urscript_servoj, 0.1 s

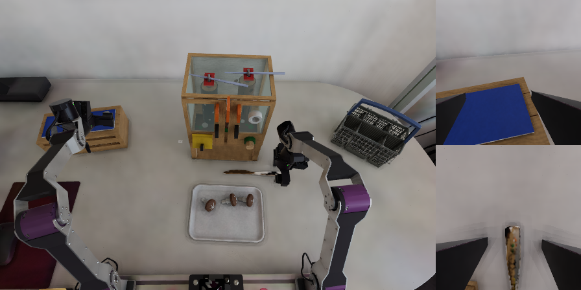R joints 7 123 81 -46 -6 101, 387 -238 13, 1 9 -100, -100 7 0, 69. L joints 17 113 81 0 7 14, 550 433 186, 84 14 -52, 6 -98 -16, 87. Camera 5 1 848, 52 -1 -85, -1 -100 1
servoj([0.1206, 2.1413, 1.4083, -0.8079, -0.1091, 1.7597]) # right
rq_move(53) # right
servoj([0.2991, 1.9764, 1.4184, -0.0049, 0.1276, 0.2495]) # left
rq_move(1) # left

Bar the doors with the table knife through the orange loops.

servoj([0.1206, 2.1421, 1.4094, -0.8079, -0.1091, 1.7597]) # right
rq_move(50) # right
servoj([0.2975, 1.9848, 1.4154, -0.0242, 0.1391, 0.2568]) # left
rq_move(0) # left
